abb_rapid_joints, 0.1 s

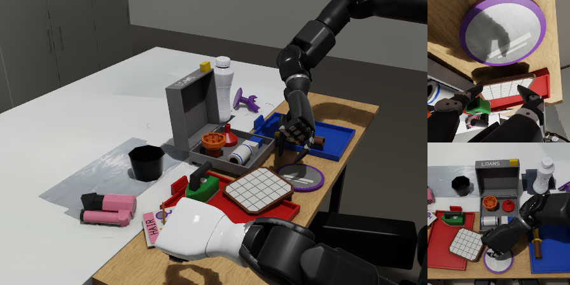R joints -92 -21 117 17 -78 -7 -51, 367 55 60, 16 57 -81, -90 43 13, 45, tips 22 63 204, 17 127 203, 3 68 134, -20 76 137, -43 84 138. L joints -1 36 31 -10 18 -5 -40, 385 402 108, 48 -68 -56, 88 34 33, 0, tips 7 99 181, 9 123 176, 20 97 133, 42 104 129, 65 111 125. Camera 57 906 578, 45 -76 -48, -86 -51 1
T_ROB_R: MoveAbsJ [-91.6,-21.4,116.7,16.9,-78.5,-7.3,-50.6], vmax, fine, tool0;
T_ROB_R: g_MoveTo 44.7;
T_ROB_R: Set_thumb [21.5,63.4,204.3];
T_ROB_R: Set_index [17.4,126.8,202.8];
T_ROB_R: Set_middle [3.4,68.4,134.4];
T_ROB_R: Set_ring [-20.2,76.2,136.7];
T_ROB_R: Set_little [-43.0,84.5,138.0];
T_ROB_L: MoveAbsJ [-0.8,35.6,31.2,-9.8,17.8,-4.9,-39.6], vmax, fine, tool0;
T_ROB_L: g_MoveTo 0.0;
T_ROB_L: Set_thumb [7.5,99.3,180.9];
T_ROB_L: Set_index [8.8,122.9,176.3];
T_ROB_L: Set_middle [19.6,96.7,132.6];
T_ROB_L: Set_ring [41.8,103.6,128.8];
T_ROB_L: Set_little [64.6,110.9,125.4];

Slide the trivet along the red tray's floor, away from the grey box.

T_ROB_R: MoveAbsJ [-93.6,-19.6,117.6,16.1,-79.2,-7.0,-49.1], vmax, fine, tool0;
T_ROB_R: g_MoveTo 50.4;
T_ROB_R: Set_thumb [21.5,63.8,204.3];
T_ROB_R: Set_index [17.3,126.3,202.8];
T_ROB_L: MoveAbsJ [-0.8,35.7,31.2,-9.8,17.8,-4.9,-39.5], vmax, fine, tool0;
